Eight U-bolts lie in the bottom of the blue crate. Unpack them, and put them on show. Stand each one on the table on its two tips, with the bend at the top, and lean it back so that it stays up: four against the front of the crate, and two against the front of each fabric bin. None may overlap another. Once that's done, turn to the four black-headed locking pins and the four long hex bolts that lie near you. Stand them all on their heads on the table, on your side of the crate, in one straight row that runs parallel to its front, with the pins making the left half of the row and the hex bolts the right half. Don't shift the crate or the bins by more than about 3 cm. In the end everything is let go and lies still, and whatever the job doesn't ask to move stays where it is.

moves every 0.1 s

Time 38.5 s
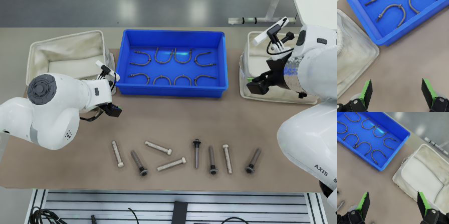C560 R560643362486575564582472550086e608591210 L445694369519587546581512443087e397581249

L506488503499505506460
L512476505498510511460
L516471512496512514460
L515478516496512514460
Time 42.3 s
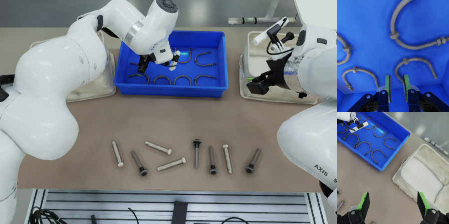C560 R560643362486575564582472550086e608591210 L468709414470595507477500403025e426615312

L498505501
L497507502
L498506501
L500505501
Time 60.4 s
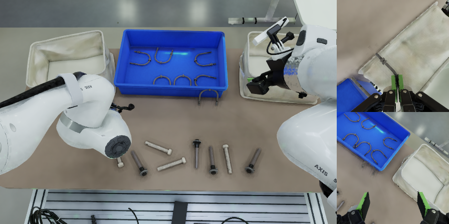C560 R560643362486575564582472550086e608591210 L429693379457549576424435499005e407582259

L496504503501502505495
L495505503501502505495
L496506502500502504495
L498503501
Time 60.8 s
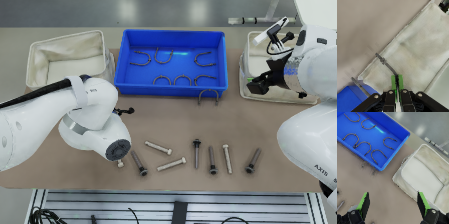C560 R560643362486575564582472550086e608591210 L427695380456546577428431500005e408582261

hold
hold
hold
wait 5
L500501503500500499495
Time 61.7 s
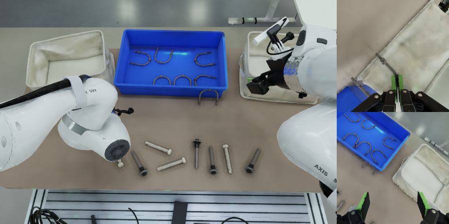C560 R560643362486575564582472550086e608591210 L427695380457546578428431501005e407582262

L500503505499499498495
L500504508498499497495
L500505508498499497495
L500505506
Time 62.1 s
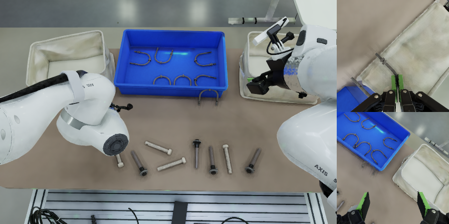C560 R560643362486575564582472550086e608591210 L427696383458548577426433501005e407582264

L500505503
L500505502
L500504502
L500504502
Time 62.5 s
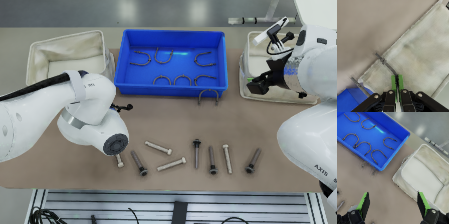C560 R560643362486575564582472550086e608591210 L426698383458549576425433501005e407583265

L500505501
L500505501
L501507500
L501507500499499500514
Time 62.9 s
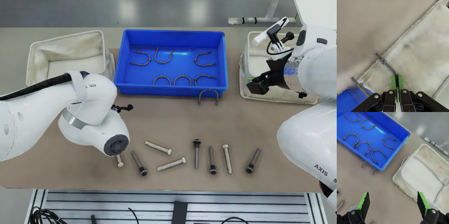C560 R560643362486575564582472550086e608591210 L426698383457548577426433501005e407583266

L500500500500500500512
L500500500500500500512
L500497501
hold
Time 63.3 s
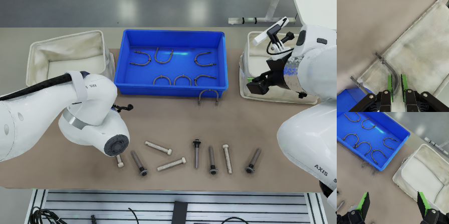C560 R560643362486575564582472550086e608591210 L427698383457547577426433500017e407583266

hold
hold
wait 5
L509487494498499498500
L518473487495498496500
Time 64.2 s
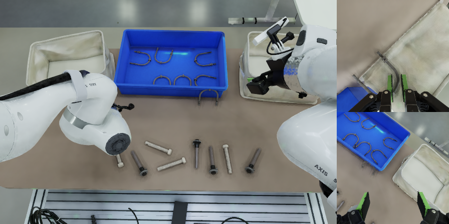C560 R560643362486575564582472550086e608591210 L427698383457549576425434500017e407583266

L525468489491497493500
L525477495489496491500
L526490505487495491500
L529491509487495491500
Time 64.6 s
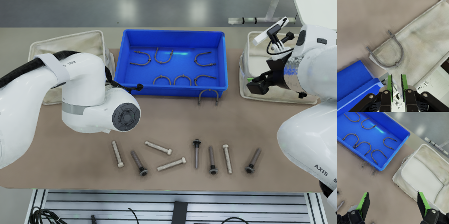C560 R560643362486575564582472550086e608591210 L440687381461566564416445505017e407582258

L530493510486494491507
L529495511486494491507
L529498514485494491506
L529500514485494491500
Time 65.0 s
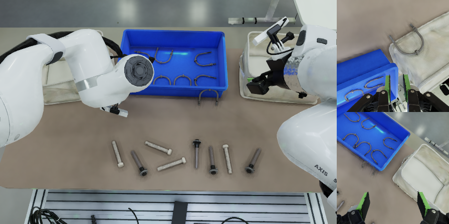C560 R560643362486575564582472550086e608591210 L452686386466582546409459506025e408584269

L528501515485494491500
L527501515485494491500
L526503514485494491500
L526504514484494492500
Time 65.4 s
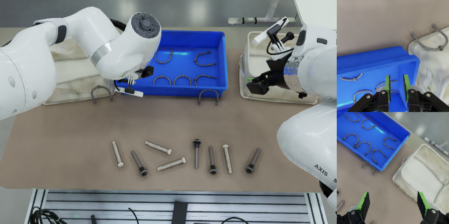C560 R560643362486575564582472550086e608591210 L462687391474593527404472505025e410588282

L525506514484494492500
L524506514484494492500
L521507514485494492500
L521508512485495492500
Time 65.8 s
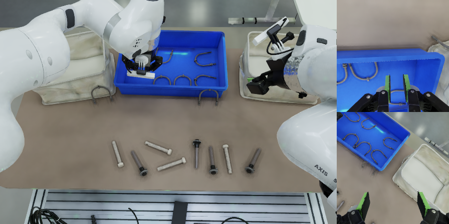C560 R560643362486575564582472550086e608591210 L471691397484599503401484501025e412598299

L520511511484495493500
L518512510484494493500
L511506508491497496500
L508506505492498496500
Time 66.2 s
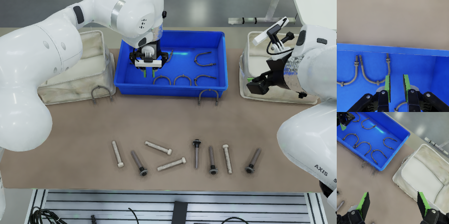C560 R560643362486575564582472550086e608591210 L478697400494598481400493496025e416613314

L506506501491497496500
L507511505489496495500
L504507507495498497500
L504500502496499498500
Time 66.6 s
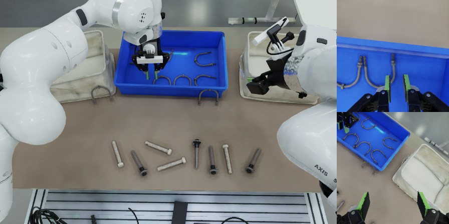C560 R560643362486575564582472550086e608591210 L480701401500595469400497493025e418623320

L502500500496498499500
L500506502495497498500
L501508503495498498500
L502503501495499498500
